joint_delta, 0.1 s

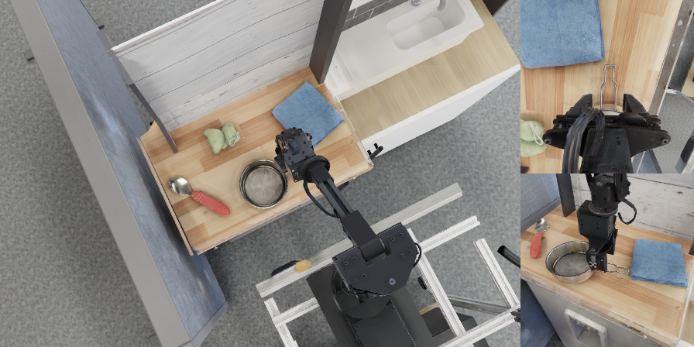R joints -1 8 32 5 52 -103, 270 -1 50, 0 1 -100, -99 -14 0, 43. Camera 128 138 1053, 15 -7 -99, -46 -89 0

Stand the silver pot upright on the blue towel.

R499500500500500500501
